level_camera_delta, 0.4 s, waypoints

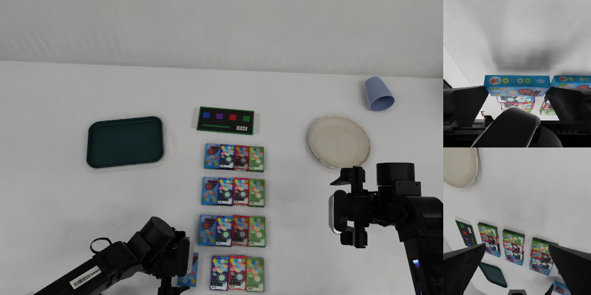R 277 712 236, -30 88 37, -4 37 -93, 88. L -76 845 109, 56 83 -3, 5 0 100, 81. Camera 883, 1 88 48, 100 -1 0

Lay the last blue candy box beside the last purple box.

R500500500500500500501 L517500497499499479495
